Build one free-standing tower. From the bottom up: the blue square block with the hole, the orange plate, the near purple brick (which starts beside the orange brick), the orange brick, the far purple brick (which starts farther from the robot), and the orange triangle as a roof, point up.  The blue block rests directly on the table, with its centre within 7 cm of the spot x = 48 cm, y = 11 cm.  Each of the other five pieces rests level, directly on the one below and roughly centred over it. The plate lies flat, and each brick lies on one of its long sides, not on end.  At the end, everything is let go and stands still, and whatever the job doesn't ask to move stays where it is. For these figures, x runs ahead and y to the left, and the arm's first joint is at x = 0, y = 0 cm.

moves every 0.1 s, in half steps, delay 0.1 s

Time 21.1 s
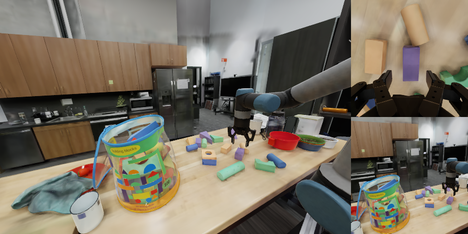C516 R589592394500600499577500436058

R508500503
R504498501
hold
hold
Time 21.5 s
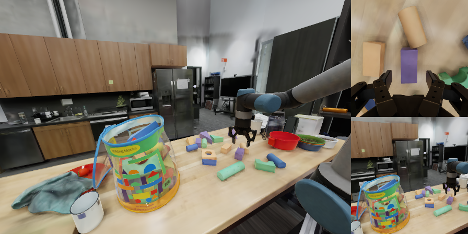C516 R590592395500600499576500435058

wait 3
R500510500
R498520499
R498542499
R498562499
R498576499
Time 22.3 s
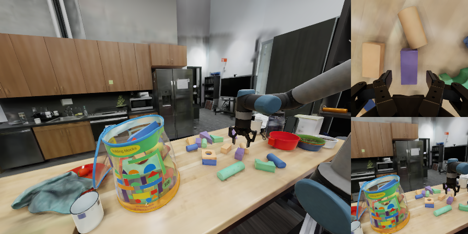C516 R590594395500600500576500435058

R498584499
R498572499
R499560497
R499544497
